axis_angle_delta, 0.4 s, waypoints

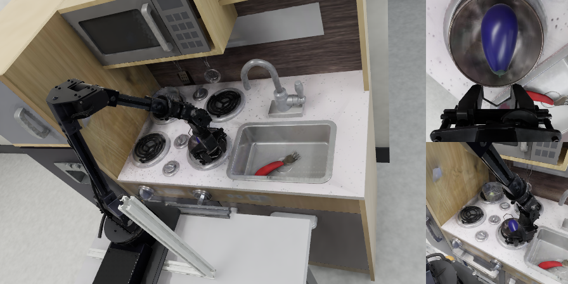R 245 -96 51, 0 0 -100, 75 -66 0, 37. Camera -206 -498 700, 53 46 -72, 26 -89 -37

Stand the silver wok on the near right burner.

position: 0.0 -0.1 0.0; rotation: -0.20 -0.35 -0.91 0.5; gripper: 5.0
